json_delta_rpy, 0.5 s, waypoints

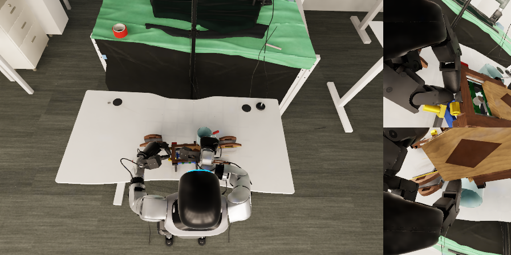R 302 -47 124, -1 1 -100, 100 6 -1, 69, tips -1 41 133, -4 123 128, -44 44 62. L 292 119 112, -4 -74 -67, -88 34 -33, 0, tips 19 -79 124, 19 -81 127, -33 -36 59. Camera -133 37 1129, 50 -3 -87, -1 -100 2

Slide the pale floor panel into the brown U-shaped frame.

{"right": {"position": {"x": 6.8, "y": -26.9, "z": 2.1}, "rotation": {"roll": 2.7, "pitch": -2.3, "yaw": -0.8}, "grip": 0.76}, "left": {"thumb": {"thumb_x": 0.0, "thumb_y": -0.2, "thumb_z": -0.1}, "index": {"index_x": 0.0, "index_y": -0.1, "index_z": 0.1}}}
